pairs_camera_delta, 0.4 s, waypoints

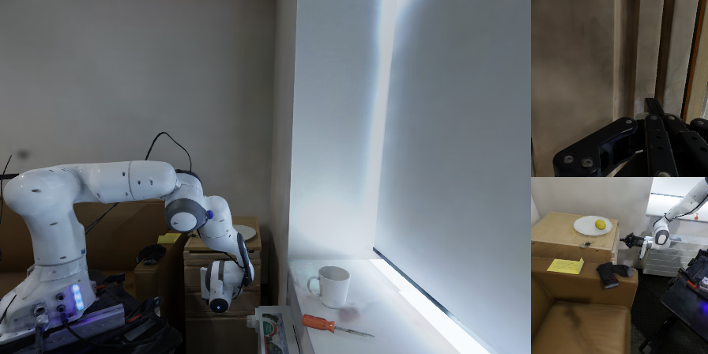R -189 432 1302, -6 -13 99, 2 -99 -12, 1. Camera 732, 2 -99 -13

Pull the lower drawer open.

position x=+0 y=+2 z=+4 rotation rx=+0.5 ry=-0.3 rz=+0.1 grip=+29
